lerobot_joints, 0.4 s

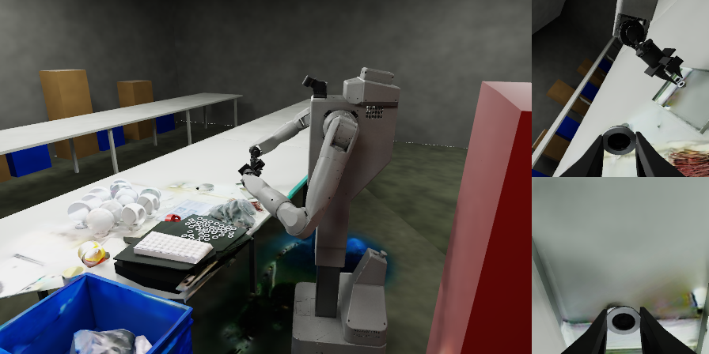R joints -59 -74 90 89 12 6 59, 495 -500 69, 0 1 -100, 92 40 0, 25. L joints 21 31 -49 -108 -10 -14 25, 476 -136 277, 21 -98 -4, -64 -11 -76, 24. Torso joints -228. Base. Head -8 60. Camera 144 1705 911, 12 -93 -34, -99 -12 0
{"right_j1.pos": -59.4, "right_j2.pos": -74.0, "right_j3.pos": 90.4, "right_j4.pos": 88.7, "right_j5.pos": 11.9, "right_j6.pos": 5.5, "right_j7.pos": 59.4, "right_grip.pos": 28, "left_j1.pos": 21.0, "left_j2.pos": 30.7, "left_j3.pos": -49.0, "left_j4.pos": -107.6, "left_j5.pos": -9.6, "left_j6.pos": -13.9, "left_j7.pos": 24.9, "left_grip.pos": 27, "t1.pos": -228.0, "forward.pos": 0.0, "left.pos": 0.0, "turn_left.pos": 0.0, "pan.pos": -8.1, "tilt.pos": 59.7}

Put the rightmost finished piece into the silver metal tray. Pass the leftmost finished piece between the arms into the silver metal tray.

{"right_j1.pos": -57.2, "right_j2.pos": -71.7, "right_j3.pos": 91.4, "right_j4.pos": 84.9, "right_j5.pos": 12.7, "right_j6.pos": 6.2, "right_j7.pos": 56.0, "right_grip.pos": 21, "left_j1.pos": 21.7, "left_j2.pos": 27.0, "left_j3.pos": -50.2, "left_j4.pos": -105.2, "left_j5.pos": -11.2, "left_j6.pos": -13.9, "left_j7.pos": 23.8, "left_grip.pos": 21, "t1.pos": -228.0, "forward.pos": 0.0, "left.pos": 0.0, "turn_left.pos": 0.0, "pan.pos": -8.1, "tilt.pos": 59.7}
